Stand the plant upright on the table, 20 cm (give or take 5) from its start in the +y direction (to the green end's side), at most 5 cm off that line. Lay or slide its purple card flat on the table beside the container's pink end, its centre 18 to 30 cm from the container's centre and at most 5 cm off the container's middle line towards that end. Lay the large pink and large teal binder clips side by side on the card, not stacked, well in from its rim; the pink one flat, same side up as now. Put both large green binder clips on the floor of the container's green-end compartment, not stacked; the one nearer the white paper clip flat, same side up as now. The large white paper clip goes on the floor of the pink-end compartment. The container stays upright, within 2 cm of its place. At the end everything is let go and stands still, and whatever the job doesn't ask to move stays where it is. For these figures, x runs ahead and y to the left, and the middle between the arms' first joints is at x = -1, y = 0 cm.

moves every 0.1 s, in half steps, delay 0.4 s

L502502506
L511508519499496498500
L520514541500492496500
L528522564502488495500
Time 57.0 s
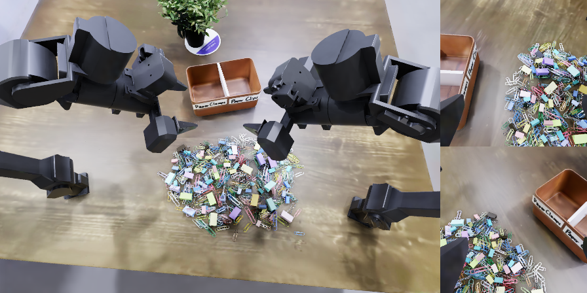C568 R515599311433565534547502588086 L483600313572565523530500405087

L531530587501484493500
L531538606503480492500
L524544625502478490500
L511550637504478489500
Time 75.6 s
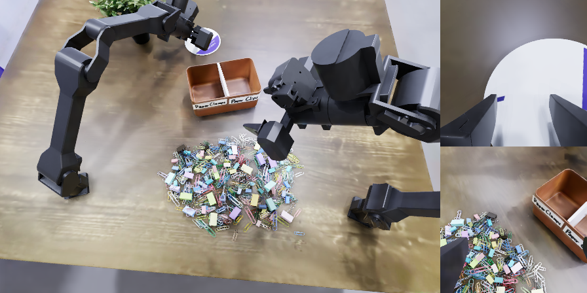C568 R515599311433565534547502588086 L474659425527573563588509453038

L495504504
L495506504
L495506504
L498508501
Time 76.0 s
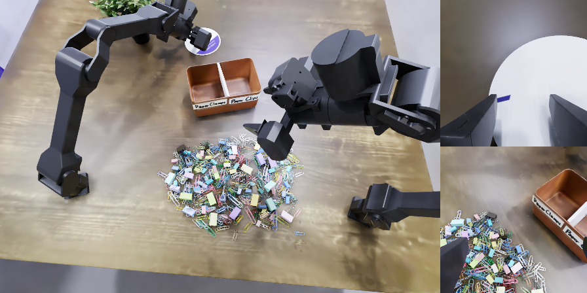C568 R515599311433565534547502588086 L473660426527573563588509453038

L498508501
L500508500
L498510501
L498508501
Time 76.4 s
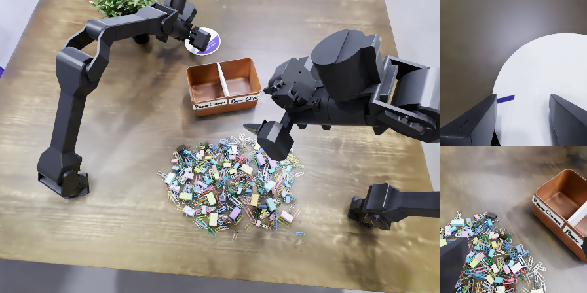C568 R515599311433565534547502588086 L472661426527573563588509453038

L500508500
L500510500
L499512498
L499514498
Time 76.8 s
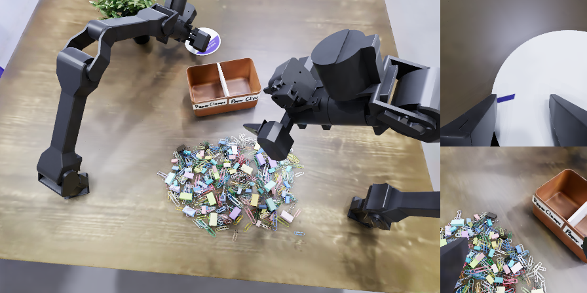C568 R515599311433565534547502588086 L472663427527573563588509453038

L500500500
L500500500
L499504498
L499506498
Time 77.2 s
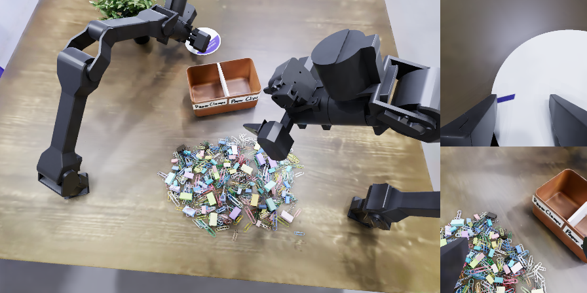C568 R515599311433565534547502588086 L472663427527572564588509453038

L499504498
L498506496
L498508494
L510506493502504499500
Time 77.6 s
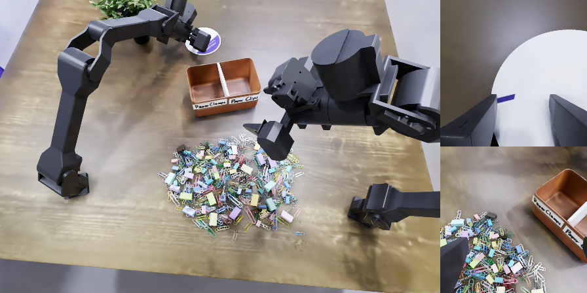C568 R515599311433565534547502588086 L472663427527572564588509453038

L523506492504508498500
L529504492504510498500
L533504490502512499500
L531504491502510499500
L531504491503510497500
